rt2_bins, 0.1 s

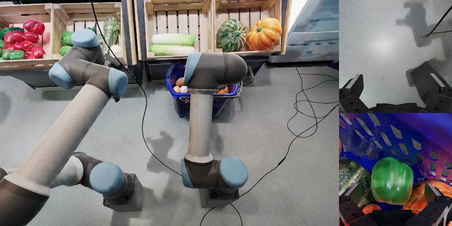R 724 -235 273, 38 -27 -88, 30 -87 40, 85. L 331 252 619, 0 0 -100, -65 -76 0, 85. Camera -200 4 1271, 54 -1 -84, -4 -100 -1

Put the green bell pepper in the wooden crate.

0 129 128 125 128 131 128 0 128 128 128 128 128 128 0
